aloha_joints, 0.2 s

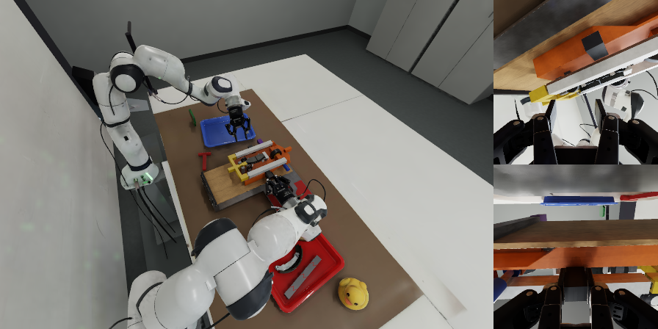R joints -9 37 19 -105 86 100 38, 590 -61 123, -6 100 1, -100 -6 1, 25. L joints 10 10 -20 -113 -58 104 -38, 539 159 202, -17 -85 -51, 88 -36 31, 50. Camera 245 -528 951, 26 55 -79, 90 -43 0
[0.171, 0.174, -0.346, -1.968, -1.018, 1.811, -0.666, 0.57, -0.156, 0.653, 0.331, -1.832, 1.509, 1.753, 0.672, 0.29]

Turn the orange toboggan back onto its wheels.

[0.218, 0.266, -0.330, -1.994, -1.184, 1.765, -0.652, 0.57, -0.156, 0.653, 0.331, -1.832, 1.509, 1.753, 0.672, 0.00]
